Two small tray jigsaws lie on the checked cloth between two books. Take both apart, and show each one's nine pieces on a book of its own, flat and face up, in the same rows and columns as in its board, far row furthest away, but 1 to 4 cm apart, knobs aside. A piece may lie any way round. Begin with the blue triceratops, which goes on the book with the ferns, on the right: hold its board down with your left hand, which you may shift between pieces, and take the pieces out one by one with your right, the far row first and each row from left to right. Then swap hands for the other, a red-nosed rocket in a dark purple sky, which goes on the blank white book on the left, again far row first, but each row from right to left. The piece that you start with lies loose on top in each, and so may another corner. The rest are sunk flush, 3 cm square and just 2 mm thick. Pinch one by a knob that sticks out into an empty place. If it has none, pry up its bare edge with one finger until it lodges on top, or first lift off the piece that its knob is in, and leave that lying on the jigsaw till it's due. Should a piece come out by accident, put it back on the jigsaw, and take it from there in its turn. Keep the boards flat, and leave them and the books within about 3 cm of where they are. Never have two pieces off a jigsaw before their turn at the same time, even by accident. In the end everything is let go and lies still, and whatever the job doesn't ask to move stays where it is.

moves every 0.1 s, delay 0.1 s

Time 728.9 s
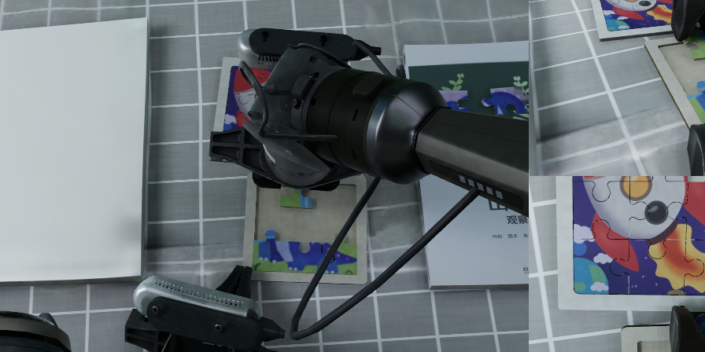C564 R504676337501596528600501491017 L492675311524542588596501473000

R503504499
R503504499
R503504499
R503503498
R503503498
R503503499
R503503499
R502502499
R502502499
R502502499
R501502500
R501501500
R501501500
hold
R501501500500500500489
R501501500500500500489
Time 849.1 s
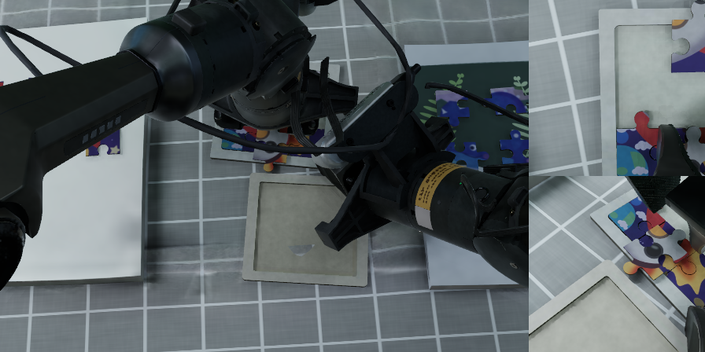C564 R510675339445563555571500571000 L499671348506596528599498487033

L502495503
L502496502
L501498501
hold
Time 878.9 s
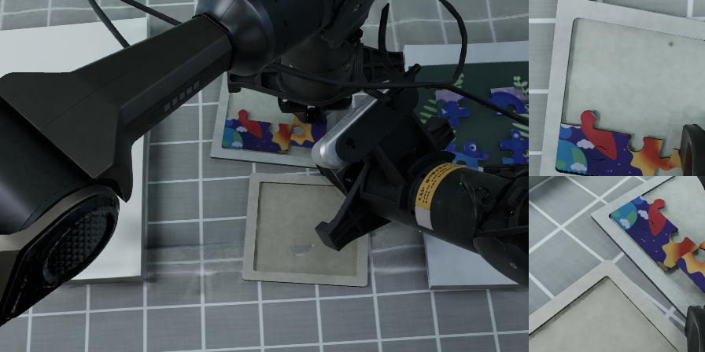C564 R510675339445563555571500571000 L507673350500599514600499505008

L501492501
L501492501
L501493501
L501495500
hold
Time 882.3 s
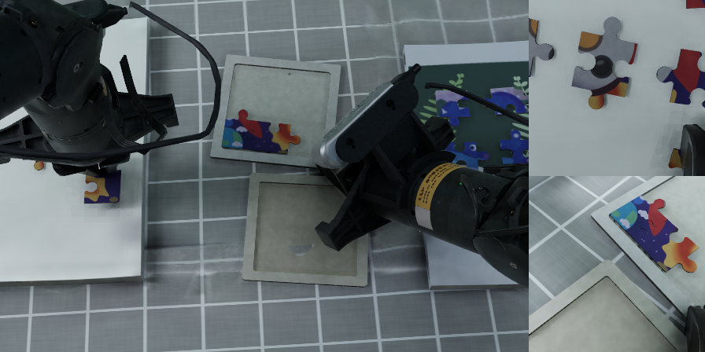C564 R510675339445563555571500571000 L461668336499599514597498523008

L497510498497500502500
L497509499497500502500
L497507499
L498507499
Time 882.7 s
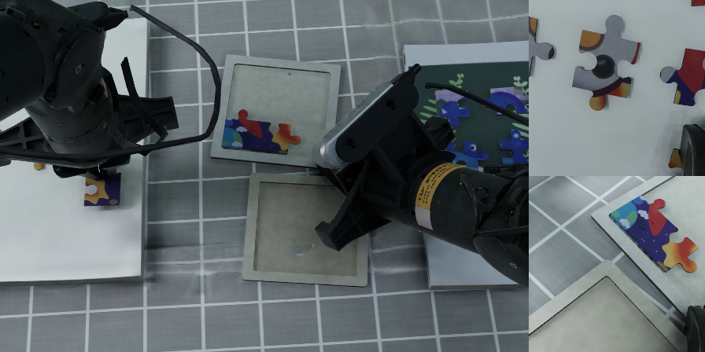C564 R510675339445563555571500571000 L461669335498599513597499523008

L498506499
L498506499
L498504500
L498502500
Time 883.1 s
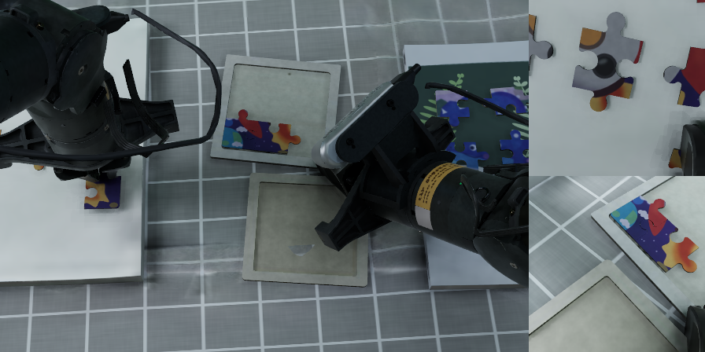C564 R510675339445563555571500571000 L461671335498599512597500523008

hold
hold
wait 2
L501491502503500498528
L502482504505500497528
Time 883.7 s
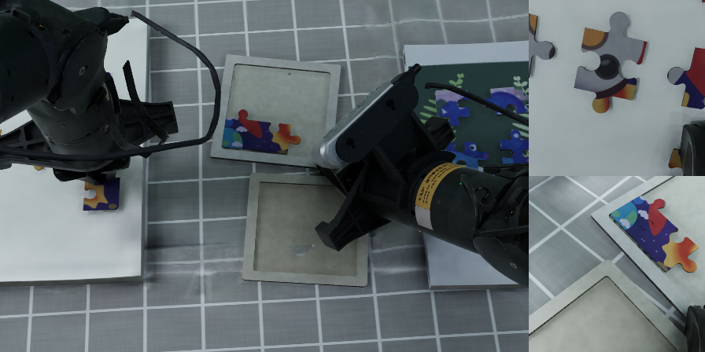C564 R510675339445563555571500571000 L461671335497599512597500523017

L505480505506507497517
L507482504506514496500
L511487504506520496500
L514489505506523496500
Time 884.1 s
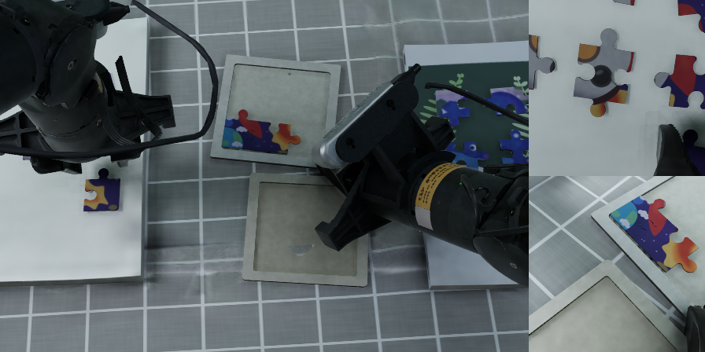C564 R510675339445563555571500571000 L462667336501599516599497511033

L517491505507524496500
L519492505507524496500
L522492505507524495500
L523493505506524495500
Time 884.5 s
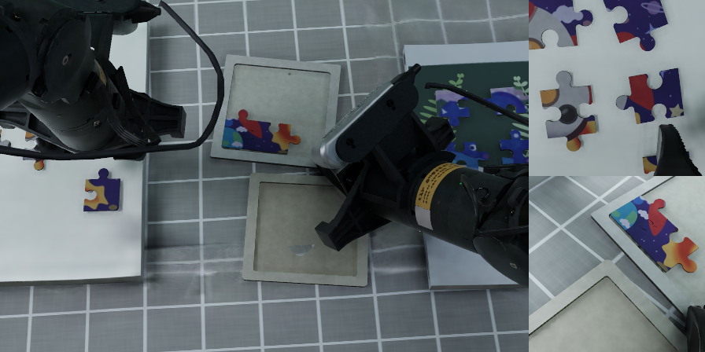C564 R510675339445563555571500571000 L466665338509598520598494484033

L526493505506524495500
L528493507507524496500
L531494509507524496500
L533495509507524495500
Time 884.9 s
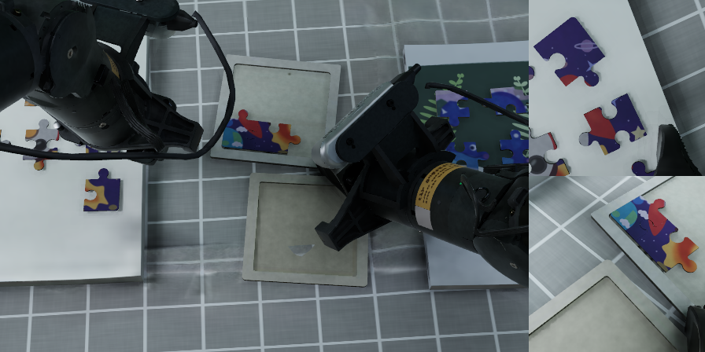C564 R510675339445563555571500570000 L472665339518596520590492458033

L533495508507525495500
L534495508507525495500
L534496509507524496500
L534497509506524496500
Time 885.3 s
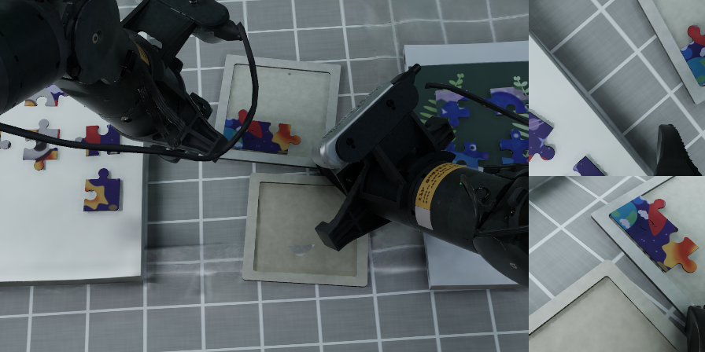C564 R510675339445563555571500570000 L481665341527595519575492434033

L533497508506524495500
L532498506506524495500
L531499504505525496500
L530499503505525496500
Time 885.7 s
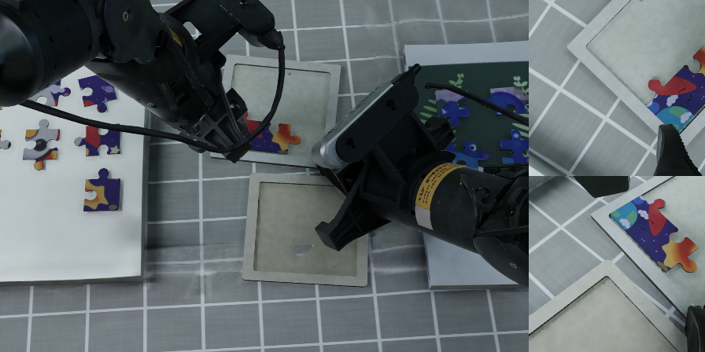C564 R510675339445563555571500570000 L489665344534593517557494418033

L529500502505525496500
L527500501505525496500
L525501500504525496500
L523501499504523496500
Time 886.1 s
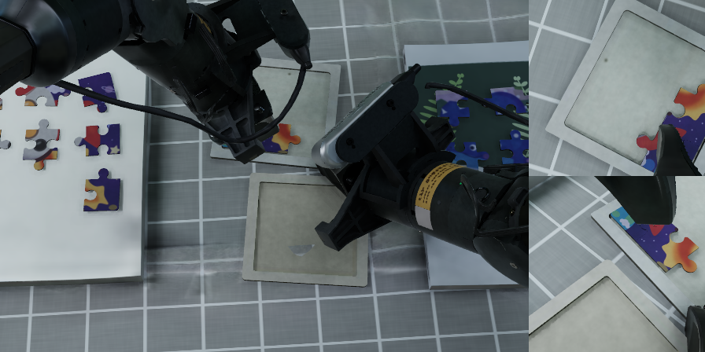C564 R510675339445563555571500570000 L497667346541591511529498404033

L517499498502517497500
L515499498502515497500
L514500498503516497500
L513500498503516497500
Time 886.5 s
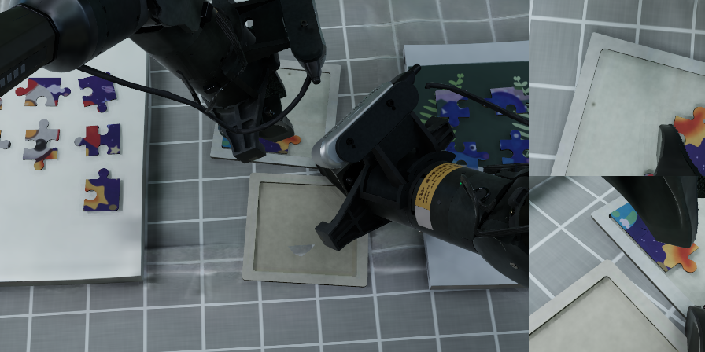C564 R510675339445563555571500570000 L500669346544590506510501401033

L512501497502515497500
L510502497502515496500
L509503497502515496500
L507501498501510497500
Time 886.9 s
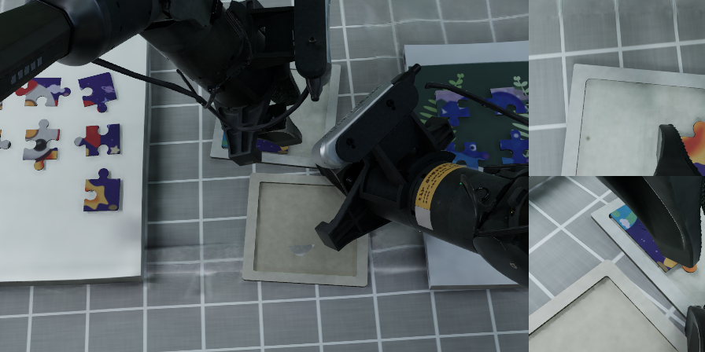C564 R510675339445563555571500570000 L503671345546589500493504400033

L506497499501505498500
L504495500
L504495500
L504495500
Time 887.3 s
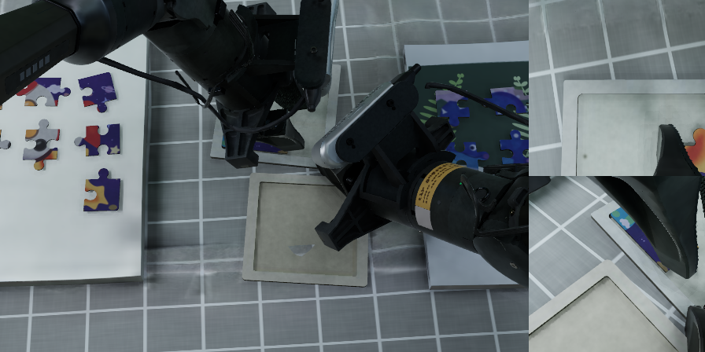C564 R510675339445563555571500570000 L503671345547589499488505401033

L504495500
L503496500
L502497499
L501498499
hold
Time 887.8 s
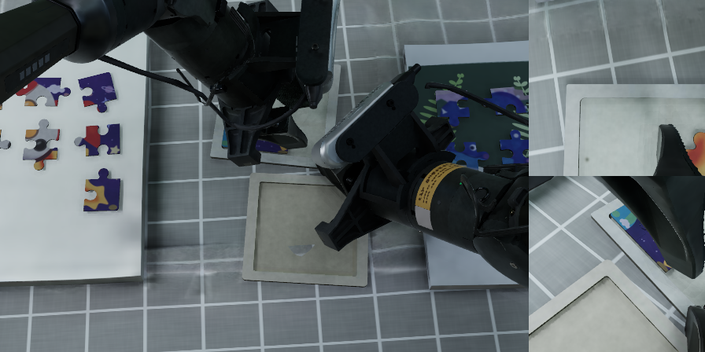C564 R510675339445563555571500570000 L504671345547588499489504401033

hold
hold
L499503499499500500481
L499507498498499500481
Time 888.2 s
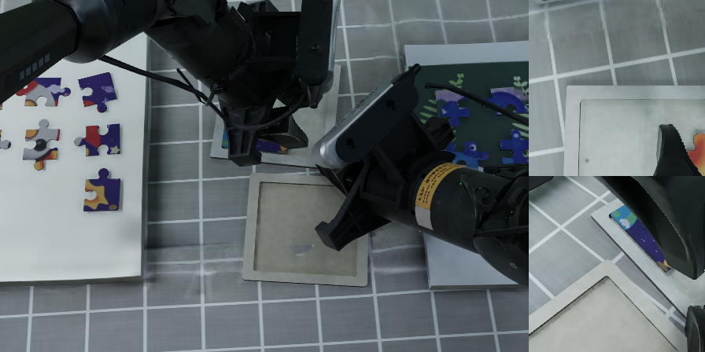C564 R510675339445563555571500570000 L504671345548588498489504401026

L499510497497500501489
L498512496497500502500
L498515496497500502500
L497515497497500502500
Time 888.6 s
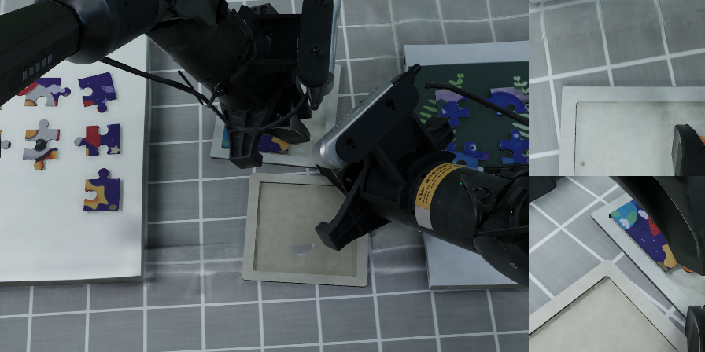C564 R510675339445563555571500570000 L504672345548588497489503401016

L497515497497499502500
L498512497497499502500
L498509497
L498507498
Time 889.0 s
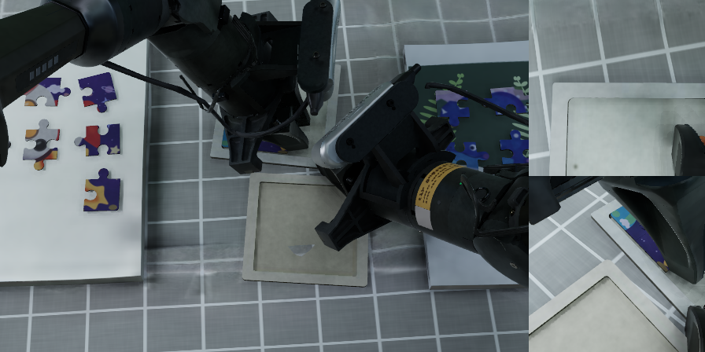C564 R510675339445563555571500570000 L504674344547588496489501401016

L498507498
L498506498
L498507498
L498506499
L498504499
L498503499
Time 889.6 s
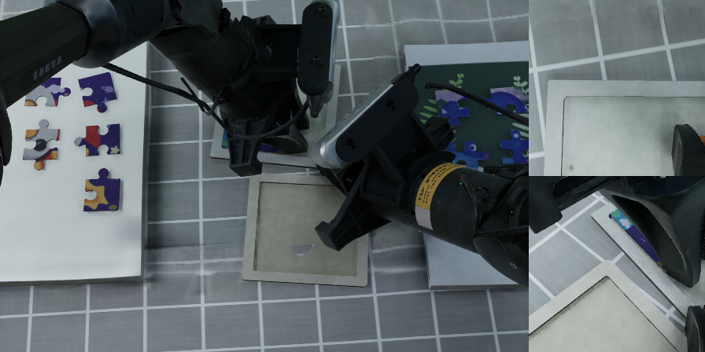C564 R510675339445563555571500570000 L504675344546588495489500401016

L499501499
hold
hold
hold
L499500501501501500490
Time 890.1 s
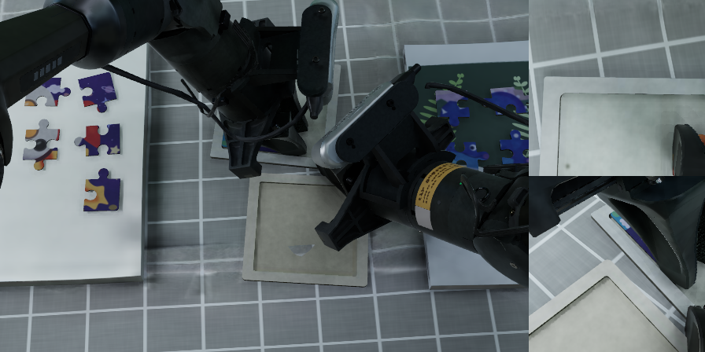C564 R510675339445563555571500570000 L503676344546589495489499401016

L500500501501500500490
hold
hold
L500495501501501499500
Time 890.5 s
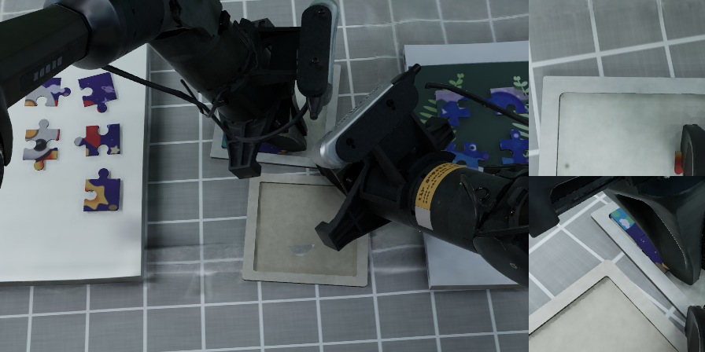C564 R510675339445563555571500570000 L503676344546589495489499401008

L500491502502501499500
L502483503504500498500
L503476504506500497500
L503479504505500497500
L502486504503500498500
L501492502
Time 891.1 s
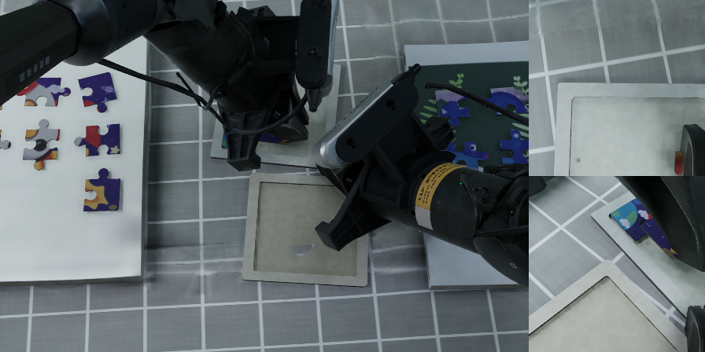C564 R510675339445563555571500570000 L504671344547588497489503401008

L502494502
L502494502
L502494502
L502494502
L502495502
L501496502
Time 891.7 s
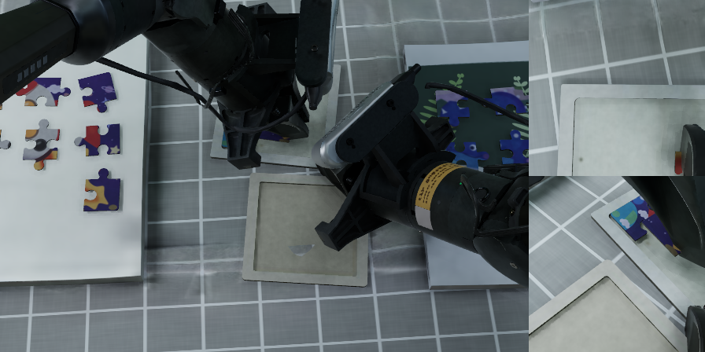C564 R510675339445563555571500570000 L504671344548588498489503401008

L501498502
L501498502
L501498501
L501498501
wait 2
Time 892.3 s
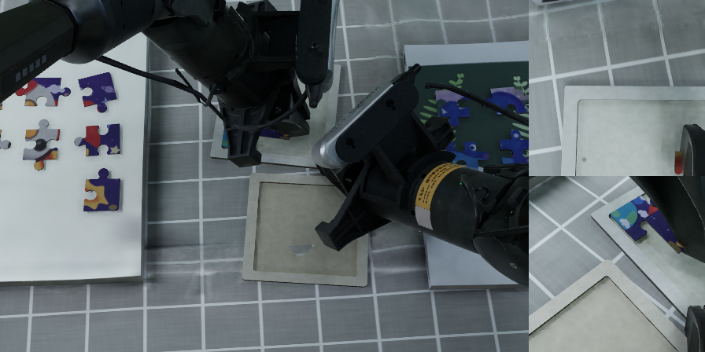C564 R510675339445563555571500570000 L504670345548588498489504401008

L488494497500498500500
L477488494500496500500
L465489490500495500500
L459494487499496501500
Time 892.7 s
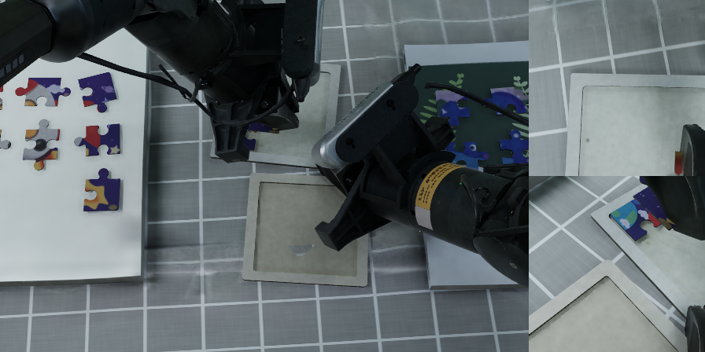C564 R510675339445563555571500570000 L498666344549587501492506400008

L461499486498497501500
L461502485498497501500
L460503484498497500500
L462503485499497500500
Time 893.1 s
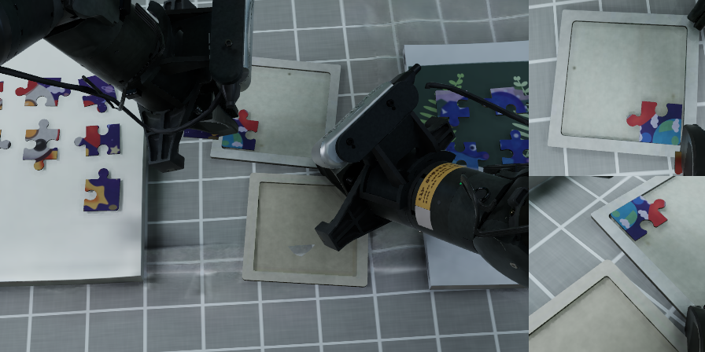C564 R510675339445563555571500570000 L487664341548588503496506400008

L462503485499497500500
L461504484498497501500
L463505484498498501500
L462507482498498500500
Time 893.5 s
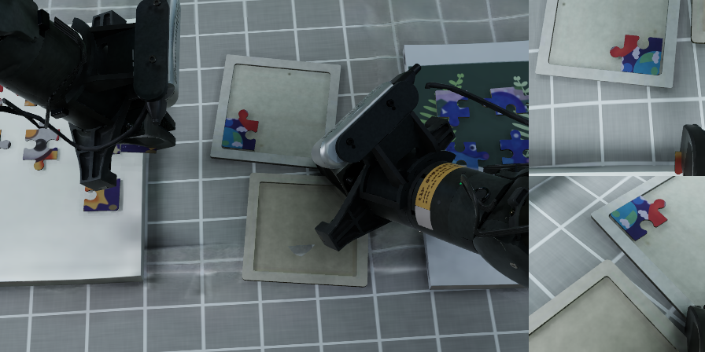C564 R510675339445563555571500570000 L472663338548588507501507400008

L462507480497498500500
L465508480497498500500
L478506484497499500500
L483508485497499499500
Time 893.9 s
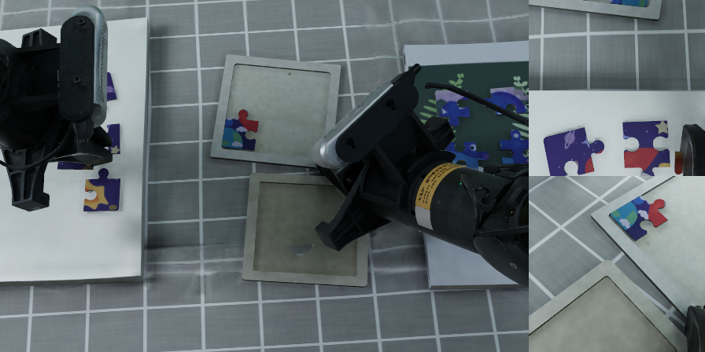C564 R510675339445563555571500570000 L460664335547588509504508400008

L485510485496498499500
L486511484496498499500
L488510486497498499500
L490509488497499500500
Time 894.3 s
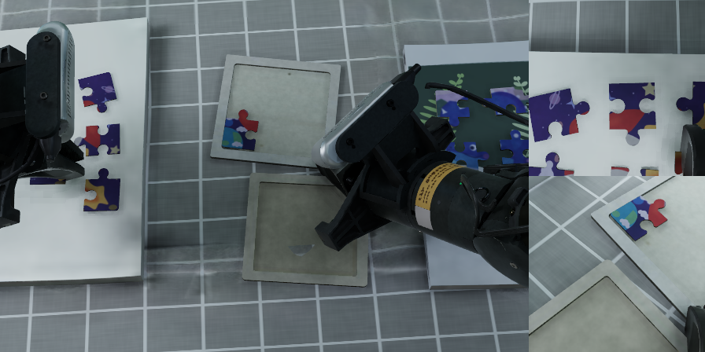C564 R510675339445563555571500570000 L455666332547588509507506400008

L493507490
L496509491497499500500
L498511491496500500500
L499513491495500500500
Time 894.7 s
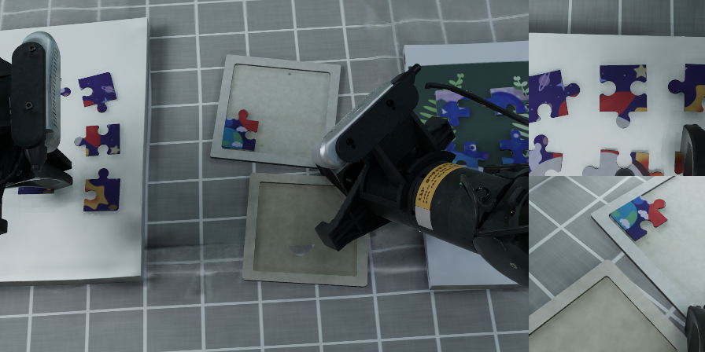C564 R510675339445563555571500570000 L453667331547588509507506400008

L499514492494500499500
L499514492494499499500
L500512492495499499500
L501509492495500500500
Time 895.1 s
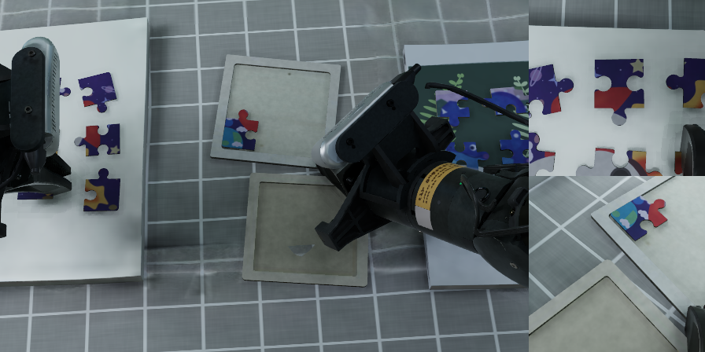C564 R510675339445563555571500570000 L453668331547588507507504400008

L501509492496500500500
L500509493496500500500
L500509493496500500500
L500507494497500500500
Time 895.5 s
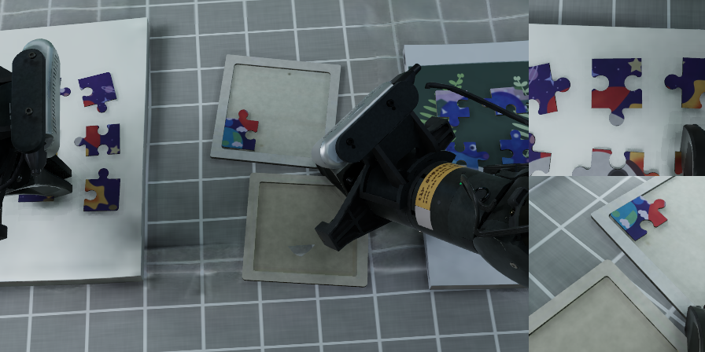C564 R510675339445563555571500570000 L453670330547588506508502400008

L500504496
L500502498
hold
hold
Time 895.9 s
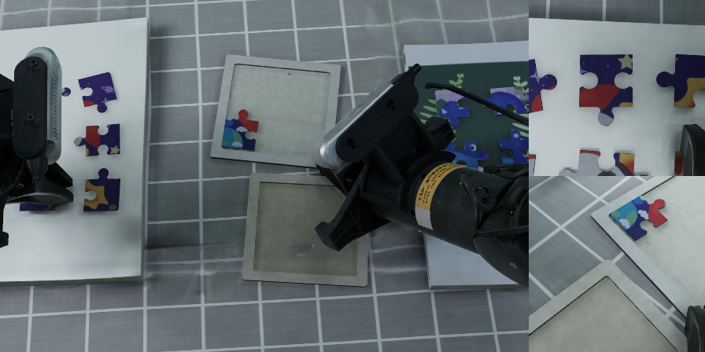C564 R510675339445563555571500570000 L453670329547588504508501400008

hold
L500491502503500500528
L500482505507500500528
L504480507505493501518
L507482508502485501500
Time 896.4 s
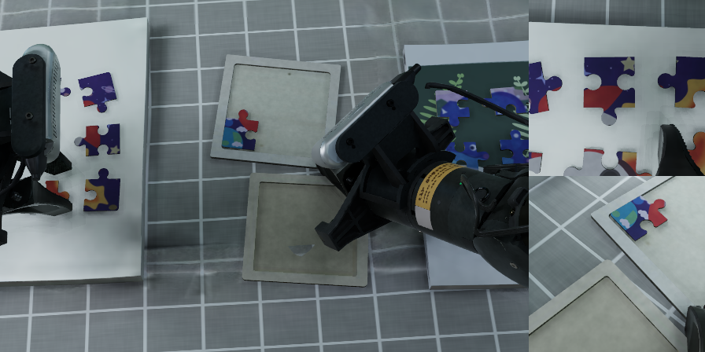C564 R510675339445563555571500570000 L453668329547588507508504400032

L512487510499479501500
L516490511498476501500
L521491514498475501500
L524492516497475501500
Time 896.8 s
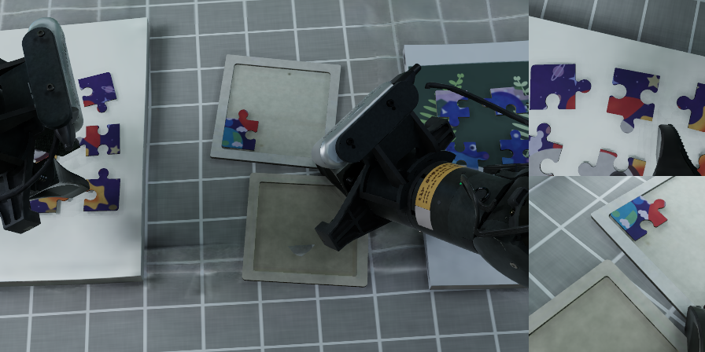C564 R510675339445563555571500570000 L458665333543589516533501406033

L527492519498475501500
L529490524499475501500
L532492526499474501500
L533494526499474501500
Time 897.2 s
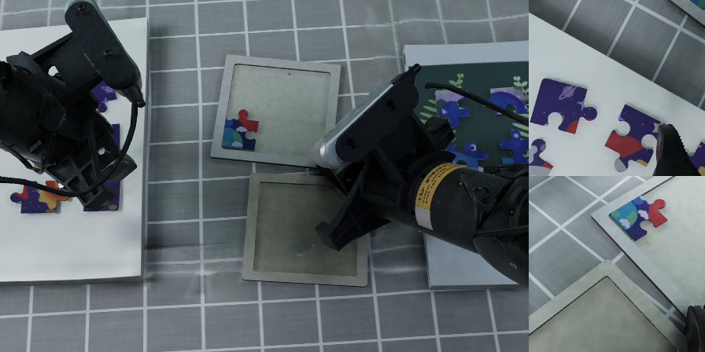C564 R510675339445563555571500570000 L467665337535591522557498418033

L534495526499474501500
L534496526499475501500
L534497525499475500500
L533497524499475500500
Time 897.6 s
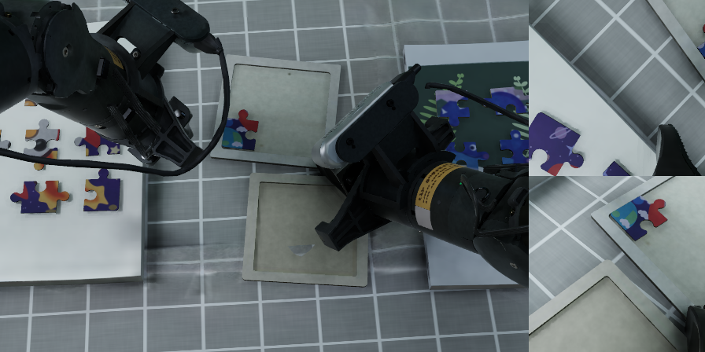C564 R510675339445563555571500570000 L478666344525593527578497437033

L522496518500482500500
L519497515500483500500
L518498513499484501500
L518497511499485500500
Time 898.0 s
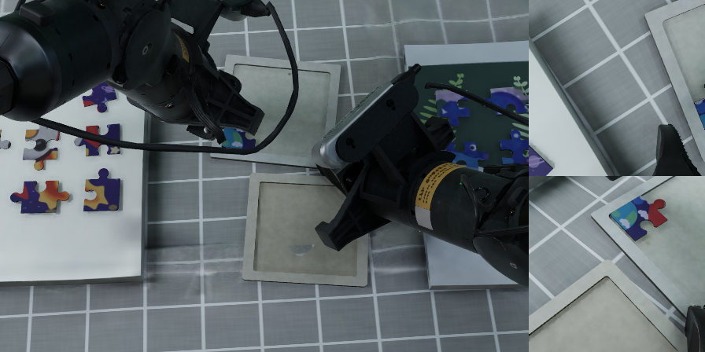C564 R510675339445563555571500570000 L485667348518594529590497456033

L515498510500485500500
L513498509500486500500
L512498508500486500500
L510497507500489500500
